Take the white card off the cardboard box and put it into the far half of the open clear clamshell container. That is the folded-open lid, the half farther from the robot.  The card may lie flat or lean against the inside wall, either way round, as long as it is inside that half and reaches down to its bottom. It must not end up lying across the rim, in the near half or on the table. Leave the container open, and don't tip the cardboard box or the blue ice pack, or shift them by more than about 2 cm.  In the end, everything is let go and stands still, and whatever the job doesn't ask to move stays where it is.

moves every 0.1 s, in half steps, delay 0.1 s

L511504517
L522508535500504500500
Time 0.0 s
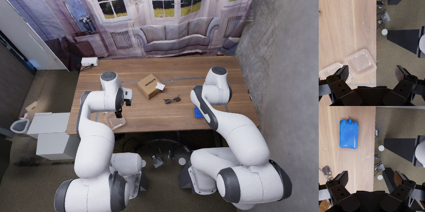C561 R562739379499600495506495400085e569651265 L437738373497600499503499400085e445651257

L539514558500506500500
L552520577498510500500
L552524575494508498500
L555528581492506498500
L557530586492506496500
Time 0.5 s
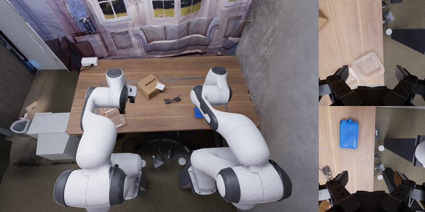C561 R562739379499600495506495400085e569651265 L443739383496600501496501400085e444648265

L559530590494506496500
L563530592494508496500
L565530594494510496500
L565530592496510496500
L565532594496510496500
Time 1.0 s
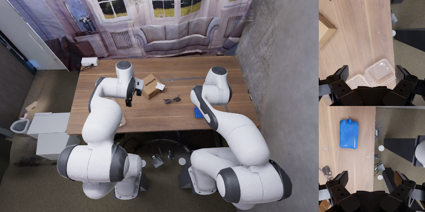C561 R562739379499600495506495400085e569651265 L452742398496600501489500401085e444644283

L565532592496512496500
L563532592494512496500
L563534592494514496495
L561534594496514496495
L559536594496516498495
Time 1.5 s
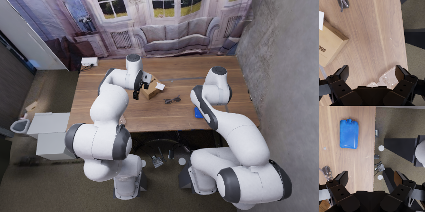C561 R562739379499600495506495400085e569651265 L463746412498600500481500402081e445644300

L557538593496518498500
L555538593496518498500
L552538595498518500500
L550540595498518500500
L550542595498520502500
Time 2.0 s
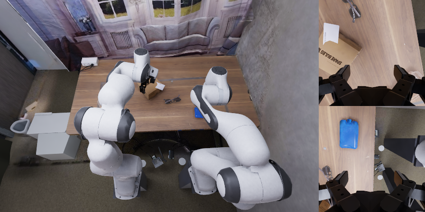C561 R562739379499600495506495400085e569651265 L473751427500600500473500404080e447648317

L548544595498520502500
L549546593498518502494
L549548593498518502494
L547550591498518504494
L547554589498516504500
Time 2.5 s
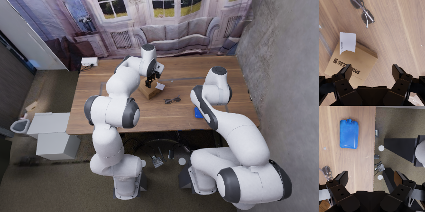C561 R562739379499600495506495400085e569651265 L482757442501600500464501407074e450655333

L547558587498516504500
L543558581496514504500
L529544560496512504500
L521542549496508504500
L516540541498508504500
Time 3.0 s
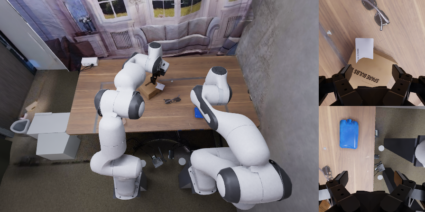C561 R562739379499600495506495400085e569651265 L490766453501600500459500409074e453664345

L512538535498506504500
L512536531498506504500
L510532527498506504500
L507530520498506504500
L503528516498504504500
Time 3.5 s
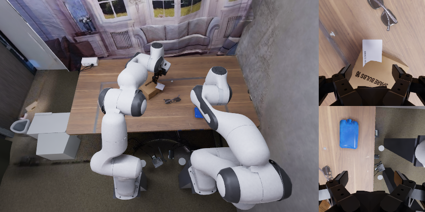C561 R562739379499600495506495400085e569651265 L493771458501600500458500409074e454669350

L499528512
L499528512
L499528512
L499526512
L499520512
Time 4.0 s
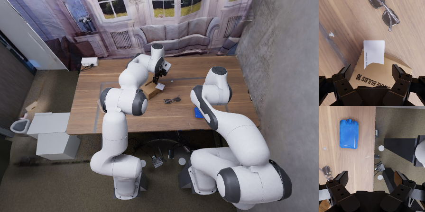C561 R562739379499600495506495400085e569651265 L493774458501600499458499409074e455671352

L499516512
L499512512
L499512510
L497512510
L500512508
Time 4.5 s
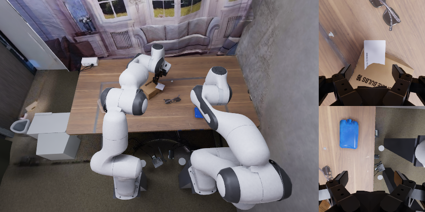C561 R562739379499600495506495400085e569651265 L493775459501600499457499410074e455672353

L500510508
L500508506
L498508506
L498508506
L498508506
L498508506
L498508504
L498508504
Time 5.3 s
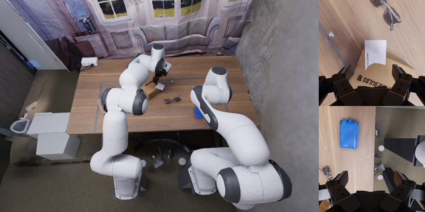C561 R562739379499600495506495400085e569651265 L493775459500600499457499410074e455673353

L500508504
L500506504
L500504504
L500504504
L500504504
L500504502
L500504500
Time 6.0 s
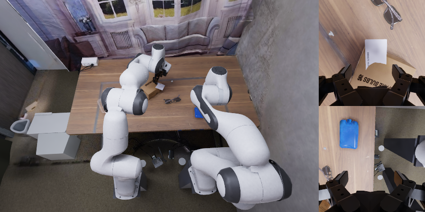C561 R562739379499600495506495400085e569651265 L493775460500600499457499410074e455673354

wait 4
L492520494
L485538487
L485538487
L487546489
L486544491502498498500
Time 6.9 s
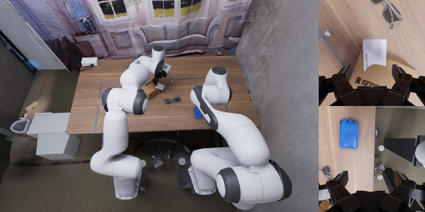C561 R562739379499600495506495400085e569651265 L492780459499600498456498410074e455674355

L488540493
L488534493
L490528493
L490524493
L490522493
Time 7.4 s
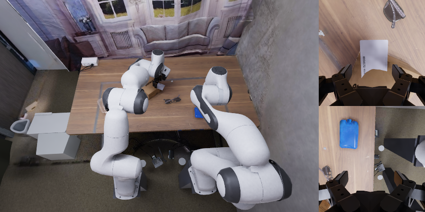C561 R562739379499600495506495400085e569651265 L492787458500600498456498410074e455676356

L490518495
L490516495
L490516495
L490512495
L490512495
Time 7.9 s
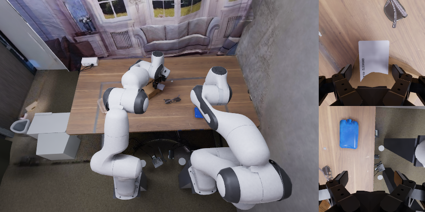C561 R562739379499600495506495400085e569651265 L492790458500600498456498410074e455677357

L492508496502498500460
L490506495502498500460
L490506495502498500460
L491508489500498500460
L489514487500498500460
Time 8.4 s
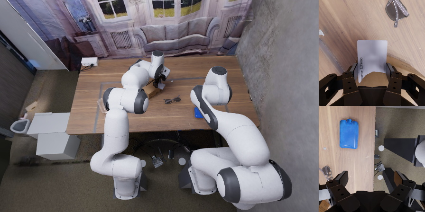C561 R562739379499600495506495400085e569651265 L492789459500600499456499410050e455677357

L489514487500498500460
L489514487500498500460
L489512487
L489512487
L489512487
L489512487
L489512487
L489512487
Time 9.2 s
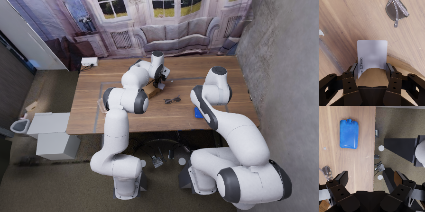C561 R562739379499600495506495400085e569651265 L492789459500600500456500410050e455677356

L489512487
L489512487
L489512487
L489512487
L489512487
L489512487
L489512487
L489512487
L489512487
L489512487
L489512487
L485492485
L481470485
L457456475
L434442468498500500490
L434440466
L422444461498506500490
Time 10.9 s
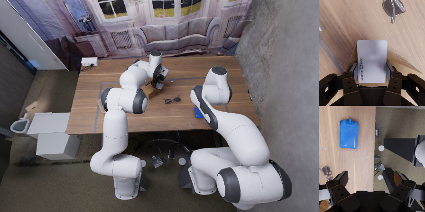C561 R562739379499600495506495400085e569651265 L485786458499600500457499410050e453674354

L418450455498512500490
L415458451498514498490
L411466449498516498490
L411470451500518496490
L413474453502520496490
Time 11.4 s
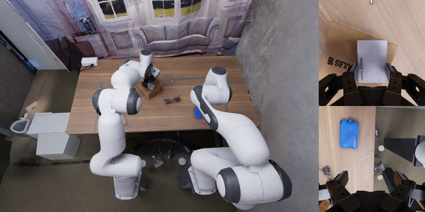C561 R562739379499600495506495400085e569651265 L468781453497600498450497414050e447667349

L415476453502520494490
L417478453502520494490
L419478453500520494490
L419480453500522494490
L420482455502522494490
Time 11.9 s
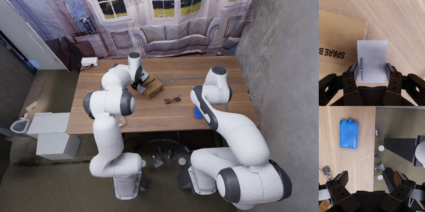C561 R562739379499600495506495400085e569651265 L450781446497600498438497422050e441662344

L420482457502522494490
L420484457502522494490
L420486457502522494490
L420486457502520492490
L420488457502520492490
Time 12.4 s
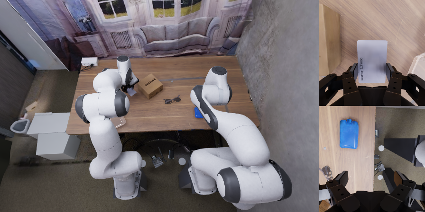C561 R562739379499600495506495400085e569651265 L433782440497600498427497432050e435659340

L420490459502520492490
L422490461502520492490
L422492461504518494490
L424494463504518494490
L424496463504516494490
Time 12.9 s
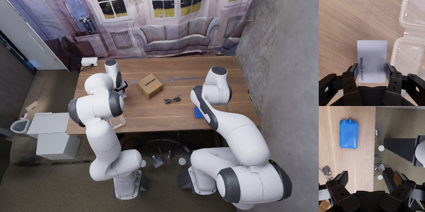C561 R562739379499600495506495400085e569651265 L415785434497600498418497443050e430658337

L424498463504514492490
L424502463504514492490
L428502468504512494490
L453498477504508494490
L465500484504504494490
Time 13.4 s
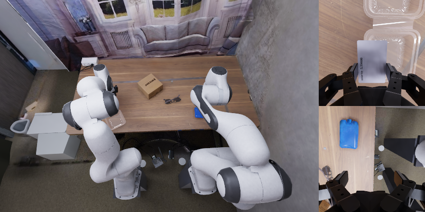C561 R562739379499600495506495400085e569651265 L399788427497600499413497451050e426658335

L473504488504502494490
L475506490504500494490
L474508492502498494490
L476508495502498494490
L484510499504498494490
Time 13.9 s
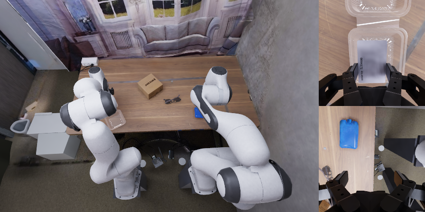C561 R562739379499600495506495400085e569651265 L393790424497600498412497452050e424658335

L488512503504498494490
L492514504504498494490
L494514504504498494490
L492514504504498494490
L494510504504498494490
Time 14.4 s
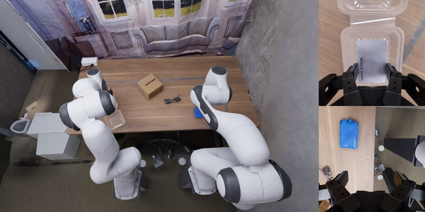C561 R562739379499600495506495400085e569651265 L391793424497600499412497452050e422659336

L496506504502498494490
L498500506502498494490
L500496508504498494490
L500494508504500494490
L500494508504498494490
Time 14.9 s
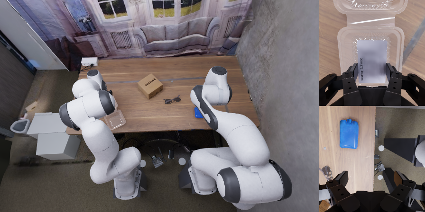C561 R562739379499600495506495400085e569651265 L390794423498600498412497452050e422659336

L500494508504498494490
L500494508504498494490
L500494508504498494490
L500494508504498494490
L502494508504498494490
L502494508504498494490
L500496508
L502496506
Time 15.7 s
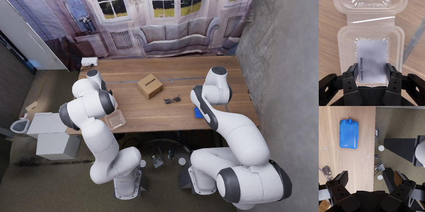C561 R562739379499600495506495400085e569651265 L390794423498600499412498452050e421660337

L502496506
L502496506
L502516504
L502534500
L502536498
L502544498
L502544500
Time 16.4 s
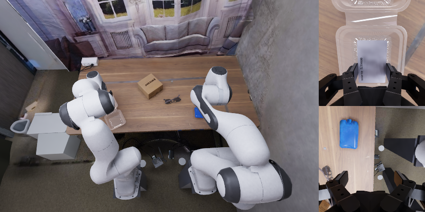C561 R562739379499600495506495400085e569651265 L391798423499600500412499452050e420661338

L500538502
L498534502
L498524504
L498520504
L498518506
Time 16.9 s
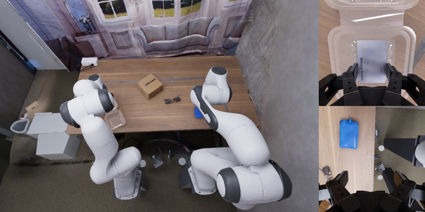C561 R562739379499600495506495400085e569651265 L391805422500600500412500452050e419664341

L498518506
L496518506
L496516506
L496510508
L496506508
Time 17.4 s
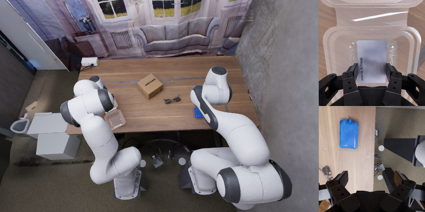C561 R562739379499600495506495400085e569651265 L391807422500600500412500452050e418665342

L495502510
L495500510
L495500510
L495500510
L495500510
L496500508
L498500506
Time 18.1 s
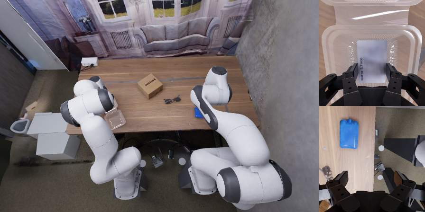C561 R562739379499600495506495400085e569651265 L391808423500600501413500452050e418666343

hold
hold
hold
hold
L502500500498500500514
L502500500498500500512
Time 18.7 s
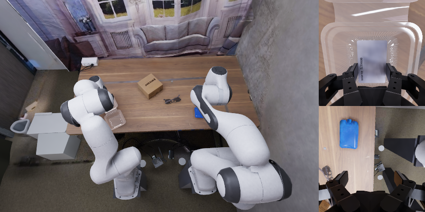C561 R562739379499600495506495400085e569651265 L390808423500600501412500452050e418666343

L502500500498500500512
L502500498498500500508
hold
hold
hold
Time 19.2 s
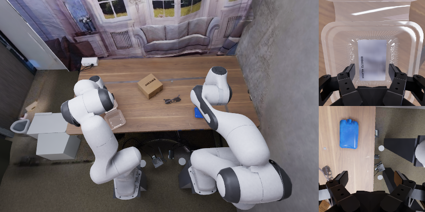C561 R562739379499600495506495400085e569651265 L390808423500600501412500452062e418666343

hold
hold
hold
hold
L500474500
L500450500
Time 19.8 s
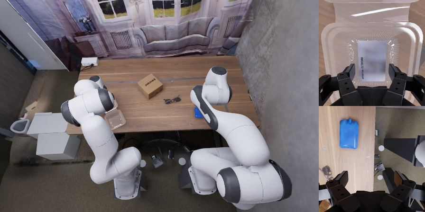C561 R562739379499600495506495400085e569651265 L391808423500600500412500452062e418665342

L500414500
L502382496
L504358492502500500510
L509346488502500500510
L511356487502500498523
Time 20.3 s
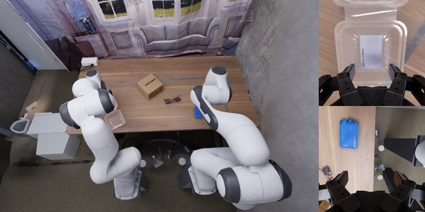C561 R562739379499600495506495400085e569651265 L389791425499600499413499452072e421660337

L513374485502500498514
L511420485502500498513
L509458486
L509488486
L509502486
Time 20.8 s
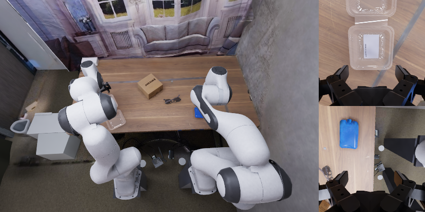C561 R562739379499600495506495400085e569651265 L389775425499600500413499451085e426654328

L509504488
L509502488
L509502490
L509502490
L509502490
L509502490
L507502490
L505500490
L500498492
L498496492
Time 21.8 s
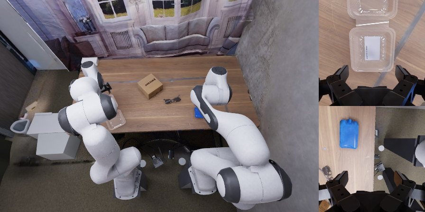C561 R562739379499600495506495400085e569651265 L391776424500600499413500451085e426653328

L498496494
L500496494
L500496494
L500496494
L500496494
L498496494
L498496494
L498496494
L500494496
L500494498
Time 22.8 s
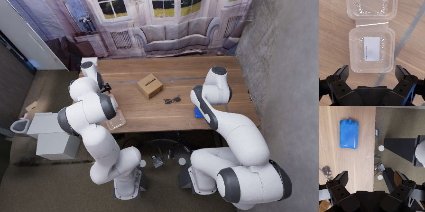C561 R562739379499600495506495400085e569651265 L390776424500600499413500451085e426653328

L500494498
L500494498
L500494498
L500494498
L500494498
L500494498
L500496498
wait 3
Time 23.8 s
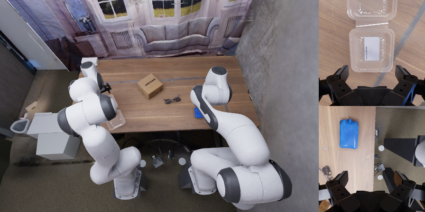C561 R562739379499600495506495400085e569651265 L391775423500600500413500451085e426653327

hold
hold
hold
hold
hold
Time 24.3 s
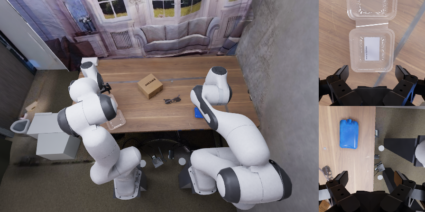C561 R562739379499600495506495400085e569651265 L391775423500600500413500451085e426653327

done
